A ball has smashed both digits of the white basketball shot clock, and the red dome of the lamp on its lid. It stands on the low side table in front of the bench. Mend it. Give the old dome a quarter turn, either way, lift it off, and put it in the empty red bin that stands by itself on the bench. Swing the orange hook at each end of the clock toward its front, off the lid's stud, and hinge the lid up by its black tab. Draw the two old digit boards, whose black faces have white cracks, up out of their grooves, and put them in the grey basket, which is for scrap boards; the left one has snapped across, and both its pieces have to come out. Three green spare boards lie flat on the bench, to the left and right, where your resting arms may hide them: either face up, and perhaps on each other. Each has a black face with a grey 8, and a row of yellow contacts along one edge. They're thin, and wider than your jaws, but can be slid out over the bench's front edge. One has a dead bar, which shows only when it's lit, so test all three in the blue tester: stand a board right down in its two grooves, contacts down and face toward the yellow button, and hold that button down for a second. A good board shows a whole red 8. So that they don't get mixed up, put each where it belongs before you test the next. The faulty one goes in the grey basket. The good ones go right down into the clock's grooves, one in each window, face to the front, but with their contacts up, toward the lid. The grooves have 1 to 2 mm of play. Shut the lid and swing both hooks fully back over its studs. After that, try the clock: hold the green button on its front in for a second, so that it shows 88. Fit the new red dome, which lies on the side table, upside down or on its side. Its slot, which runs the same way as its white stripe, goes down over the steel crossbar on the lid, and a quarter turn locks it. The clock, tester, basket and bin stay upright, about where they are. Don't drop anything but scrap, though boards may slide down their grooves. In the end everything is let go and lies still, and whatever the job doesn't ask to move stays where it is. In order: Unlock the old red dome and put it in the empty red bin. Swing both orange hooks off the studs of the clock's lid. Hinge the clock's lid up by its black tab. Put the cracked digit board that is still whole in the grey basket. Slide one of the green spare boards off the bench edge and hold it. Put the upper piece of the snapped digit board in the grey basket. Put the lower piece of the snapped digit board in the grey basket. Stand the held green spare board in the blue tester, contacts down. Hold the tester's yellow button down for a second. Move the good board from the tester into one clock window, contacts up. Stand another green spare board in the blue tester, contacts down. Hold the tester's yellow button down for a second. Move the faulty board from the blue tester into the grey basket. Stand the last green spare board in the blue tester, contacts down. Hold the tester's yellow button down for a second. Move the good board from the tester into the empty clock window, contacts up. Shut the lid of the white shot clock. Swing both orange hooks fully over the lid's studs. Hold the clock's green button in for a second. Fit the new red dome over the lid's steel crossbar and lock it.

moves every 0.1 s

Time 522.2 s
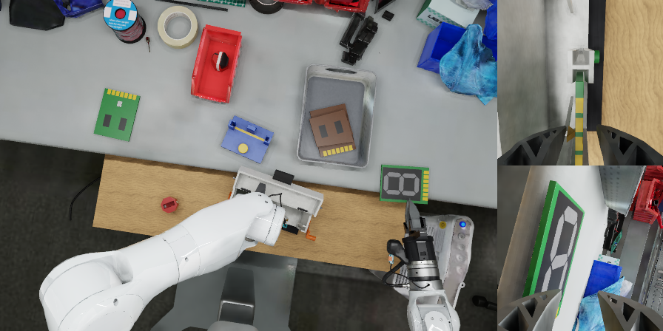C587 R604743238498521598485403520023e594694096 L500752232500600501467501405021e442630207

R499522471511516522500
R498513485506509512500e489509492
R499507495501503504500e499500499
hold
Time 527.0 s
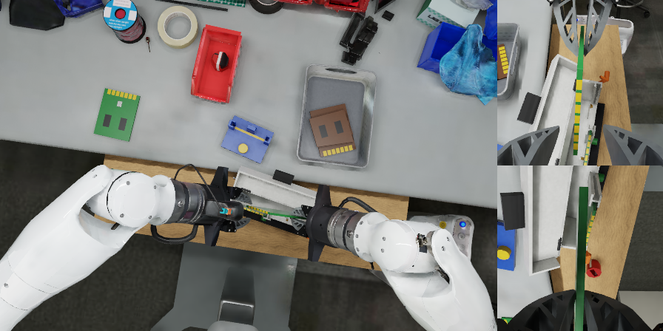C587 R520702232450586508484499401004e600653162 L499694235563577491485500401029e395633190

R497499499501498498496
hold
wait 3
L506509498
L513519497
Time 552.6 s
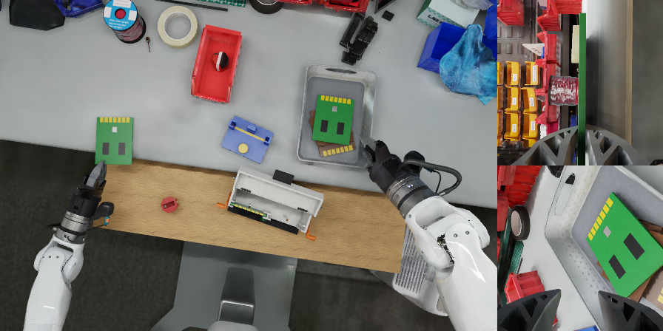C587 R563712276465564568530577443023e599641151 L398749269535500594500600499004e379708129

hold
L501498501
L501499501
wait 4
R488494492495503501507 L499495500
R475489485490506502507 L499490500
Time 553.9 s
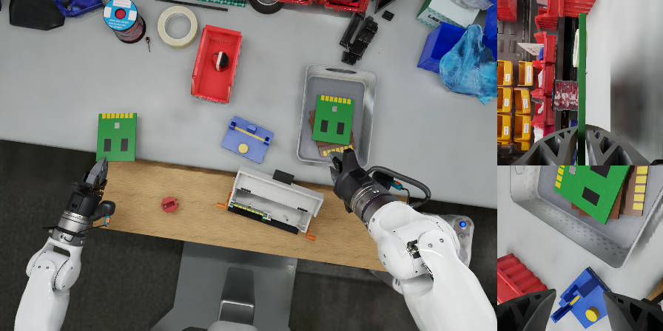C587 R540703261471583549513554417030e587626153 L408735269533516593503598482004e377699124

R444475468480509501500 L568473478473503494496
R445473469481509501500 L565472477472505494496e488478510
R446473470481510501500 L564468476472508493496e483481529
R446474470481510501500 L565467476472510493496
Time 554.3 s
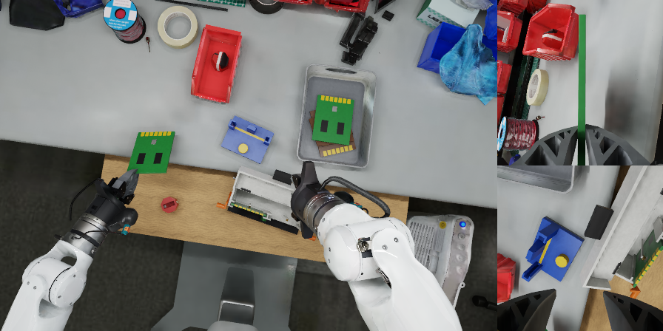C587 R518694247475593526498526404030e571616158 L431725260541549577511581442004e373690129

R446475471481509501500 L563465476472512493496
R447476471481509502500 L564461476473514493496
R460481480486507501500 L561461477472515496496
R473487487491505501500 L561462476471516498496
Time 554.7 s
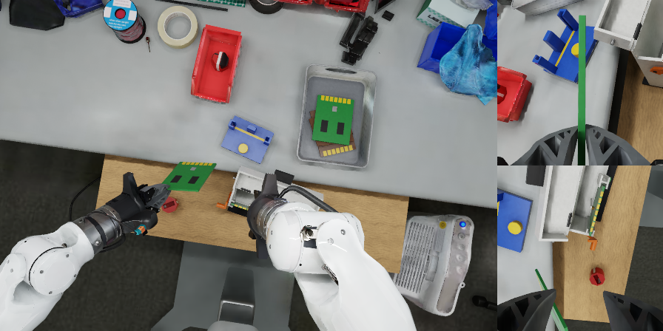C587 R499685236475597506486503401030e557612164 L455712248557571542506547412005e368679157

R487494494495503501500e493501507 L562465477470516501496
R496498498 L563469477469516503496
L557477481474514505496
L549484484478511506496
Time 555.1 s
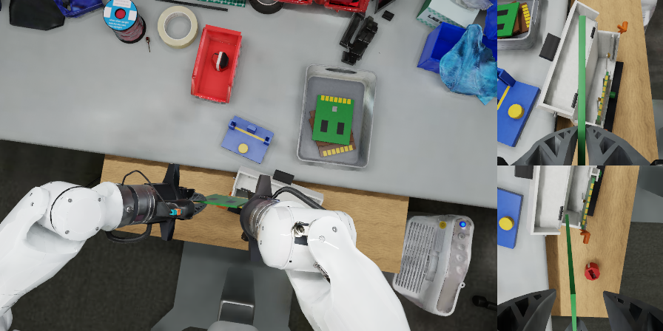C587 R497685235474597504485500401030e555612165 L477700240559581499489507401005e378659186

L528494490487506504496
L512500496496503502496
L501501498
L500501499
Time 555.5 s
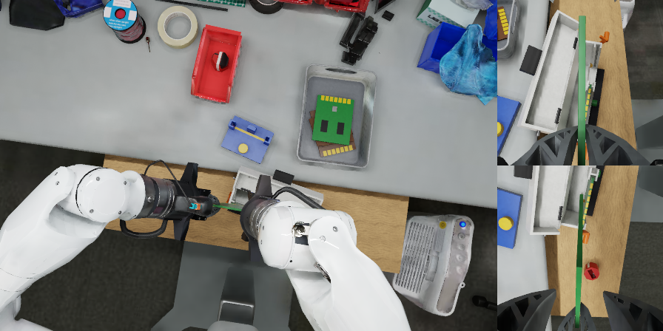C587 R497684235474597504485500401030e556612165 L482699238557582492485500401005e384654193

hold
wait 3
R498511501
R497521501
R496526499500500499488
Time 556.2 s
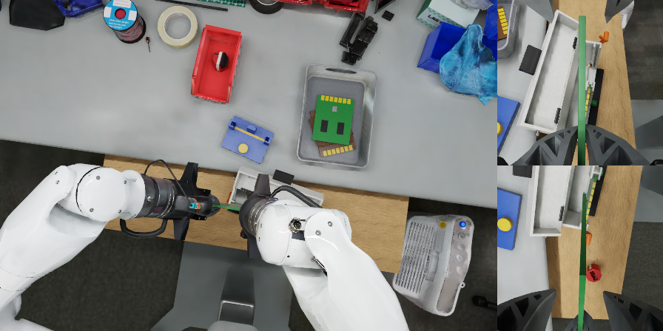C587 R497689236474597505484501401027e556613166 L482699238557582491485500401005e384654193

R495523499500500499488
R495517498499500500493
R497512498 Le500492497
R499506499500500500481 Le500492497
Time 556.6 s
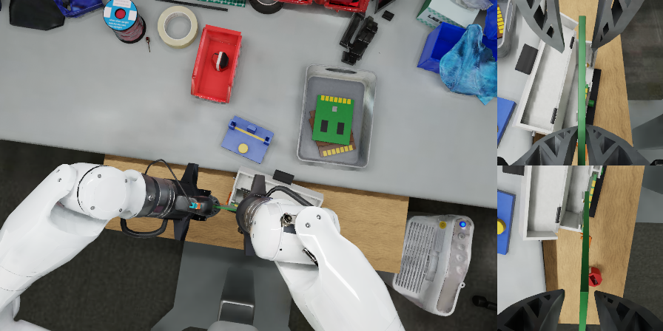C587 R495695236474597504484500401012e556614168 L482700237557582490484499401005e384653193

R499503500500500500481 L500496502
R499501500500500500494 L500498501
hold
hold
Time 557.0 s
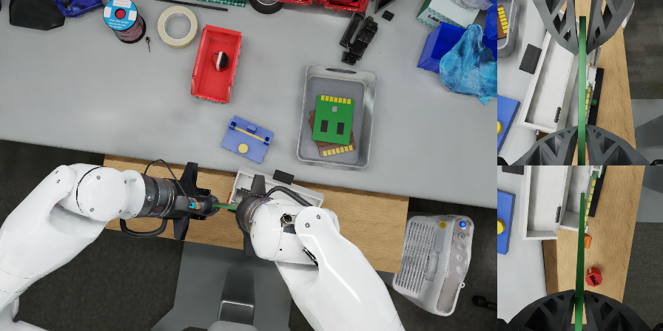C587 R495695236474597504484500401004e557614168 L482699238557582491485500401004e384653193

hold
hold
hold
L501499500500500500524
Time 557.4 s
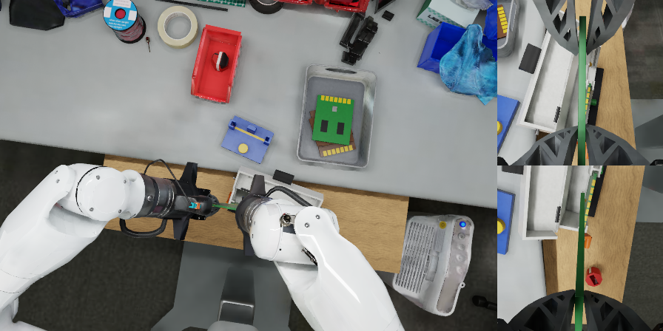C587 R495695236474597504484500401004e557614168 L482699238557582491485500401007e384652193

L501499500500500500524
L499501501501500501518
L499502501
L499502500
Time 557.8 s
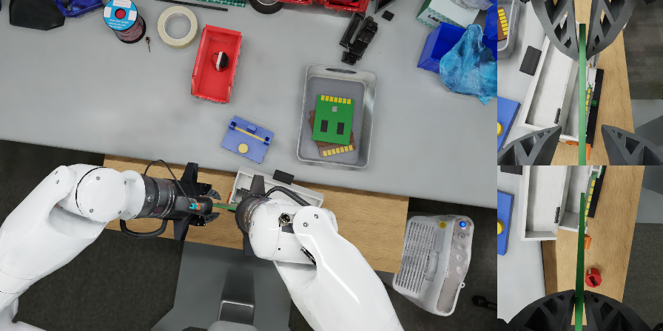C587 R495696236475597504484500401004e556614168 L482699238557582491485500401027e385652193

hold
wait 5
L489485502
L479470504
R505500521501503503496 L475474507
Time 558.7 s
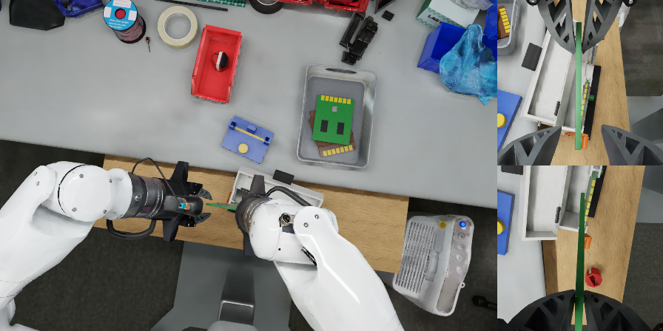C587 R495695237474596505484500401004e557615169 L477693238556582491484500401027e384651191

R510500542502507507496 L475489506
R515504558502510509496 L487512513499498497500
R515506562502510509496 L500526521499498494500
R514508563502511509496 L513541526497498492473e503510510
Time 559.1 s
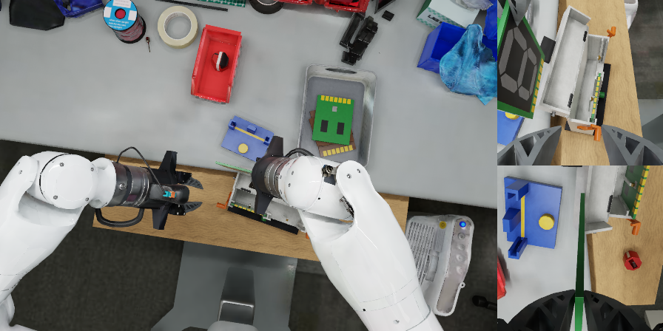C587 R500696259463592512472501404004e558621179 L474698245561579493486502401021e383654191

R512509563502511510496 L520547530497497490473e508511516
R512511557502510509496 L523550531497497491485
R511513551502509508496 L523551530497498491500
R505518528501505505496 L524553530496498491500
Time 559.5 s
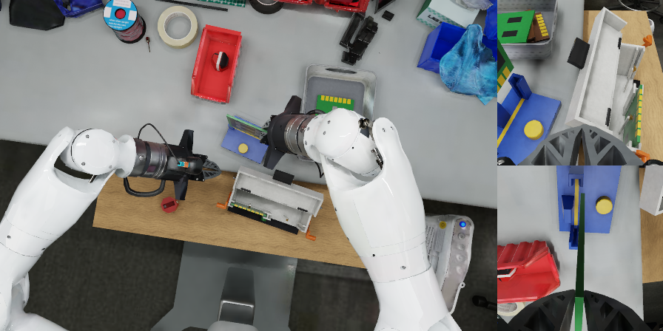C587 R505699280455587520459500409004e558631189 L483716259572569494490503401000e387660199

R502523509 L524554530496498491500
R498516499 L524554530497499492500
R498507499 L524553529497499492500
R498501500 L520540520497499494500
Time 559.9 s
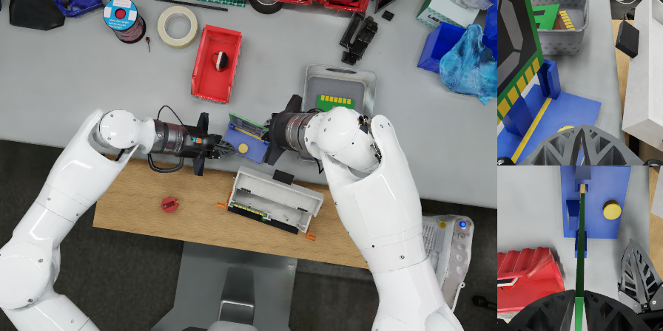C587 R505704281454587520459500409004e558634191 L491734272580560495492502400000e396669209

L515529512497499496500
L510512506
L505505501
L503499499
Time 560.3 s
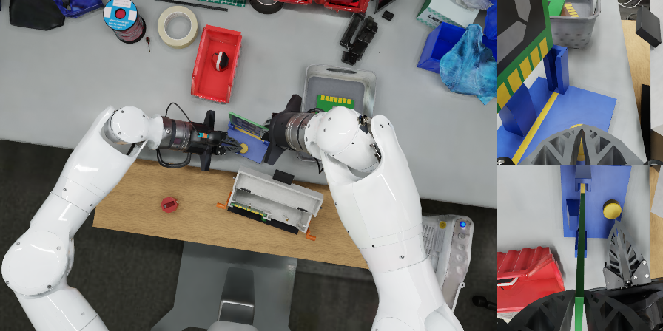C587 R505704281454587520459500409004e558634191 L494740274582558494493500400000e400673212

hold
hold
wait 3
R501500499
R502500498
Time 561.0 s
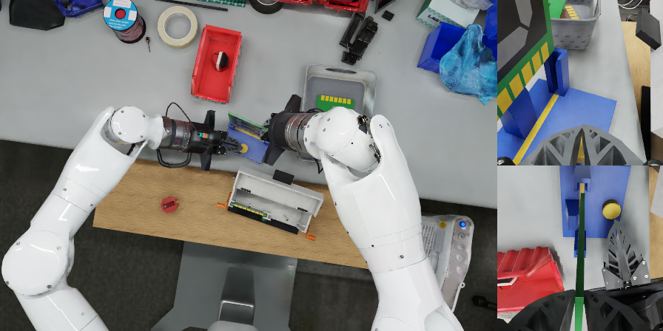C587 R505704281454587520459499409004e559634191 L494739274582557494493500400000e400673212

R503500498
R504499499
R503503499
R502506499
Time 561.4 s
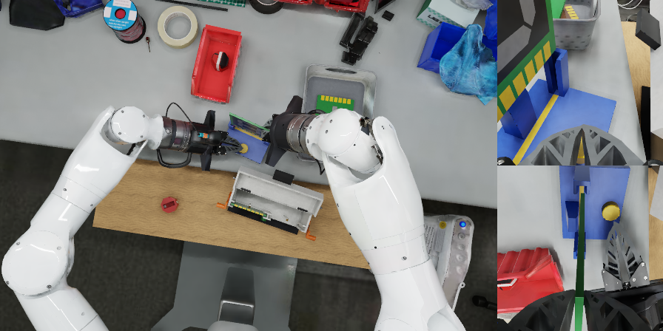C587 R505705281454586520459500409004e559634190 L494739274582557494493500400000e400673212

R501508499
R501508500
R501509500
R502509499
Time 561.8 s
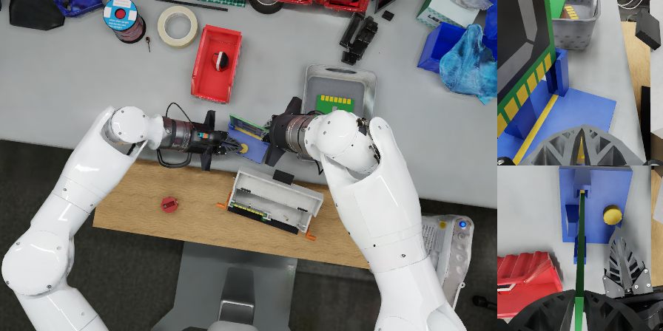C587 R505708281454586521459500409004e560634191 L494739274582557494493500400000e400673212

R502506499
R501502499
hold
hold
R501514499
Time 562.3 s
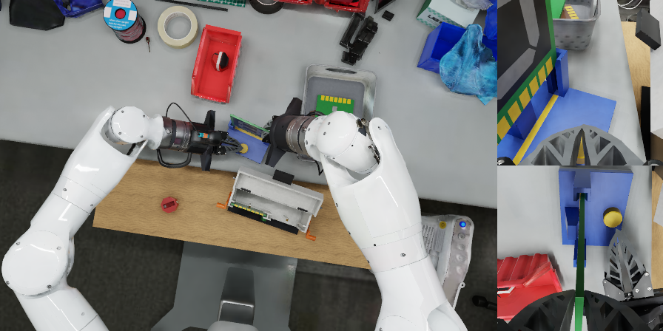C587 R506709281454586521459500409004e560635191 L494739274582557494493500400000e400673212

R501527498500500499496
R500528498
R499520499
R500510500500500500518
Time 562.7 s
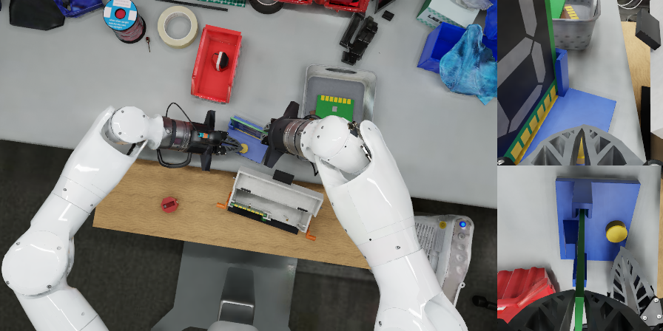C587 R505717281455587521459500409006e561637192 L494739274582557494493500400000e400673212

R500504500500500500518
R501501500500500500514
hold
hold
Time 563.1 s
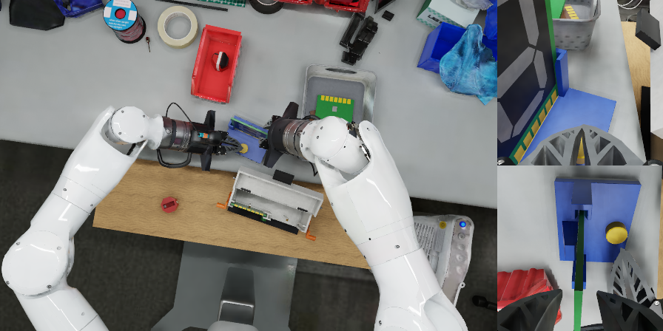C587 R505718281455587521459500409022e561638192 L494739274582557494493500400000e401673212

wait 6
L500506500
L500511500
L499513500
L498511501
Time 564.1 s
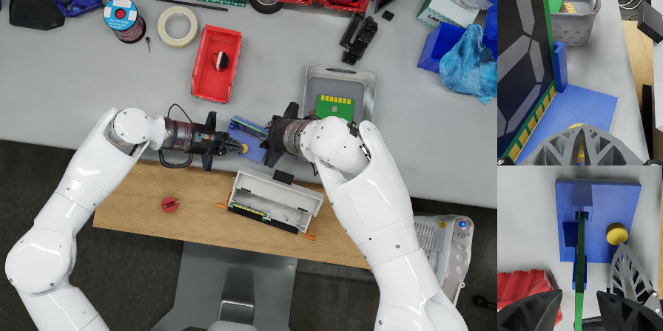C587 R505718281455587521459500409022e561638192 L495742274582557494493500400000e401674212

L498511501
L498511500
L498508500
L497506500
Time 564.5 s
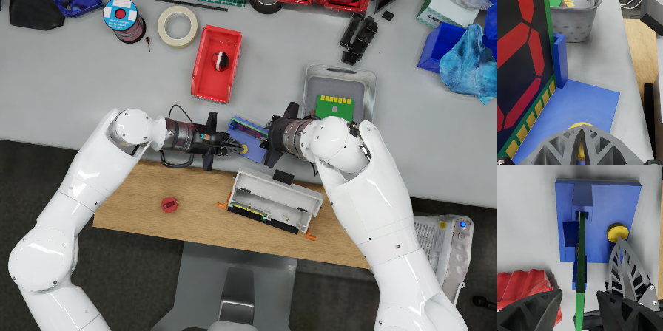C587 R505718281455587521459500409022e561638192 L495744274583556494493500400000e401675213

L497505500
L497505500
L497505500
L497505500
L497505500
L497505500
L497505500
L497505500
L497505499
L497505499
L497505499
L497505499
L497505499
L497505499
L497505499
L497505499
L497505499
L497505499
L497505499
R499501500 L497496499
R498503501 L497487499
R498505502 L493479500
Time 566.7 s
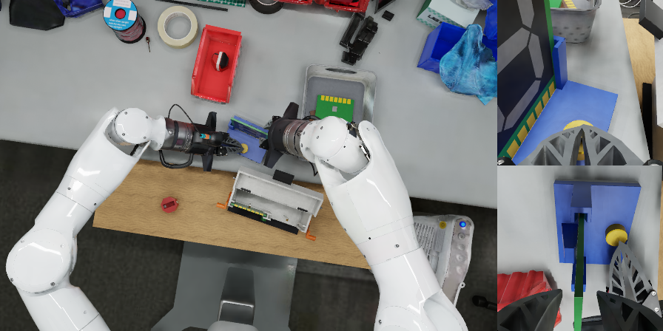C587 R505719281455587520459500409022e561638193 L494742274582557494493499400000e401674212

R497505502 L489475502
R498502502500500501478 L484474503
R498500501500500501478 L481474503
R499499501500500500491 L480474504
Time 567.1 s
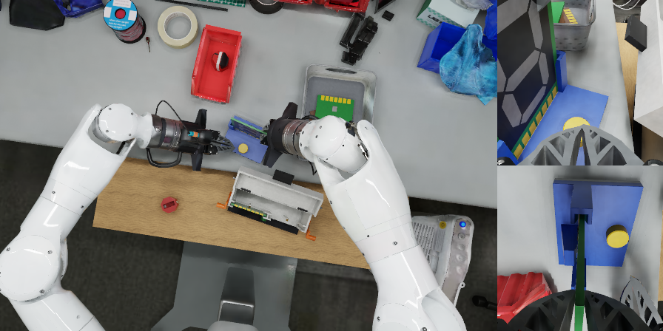C587 R505720281454587520459500409004e561639193 L488734274581558493492499400000e398671210

L479475505
L487483504
L495491503
R499493501 L499495501
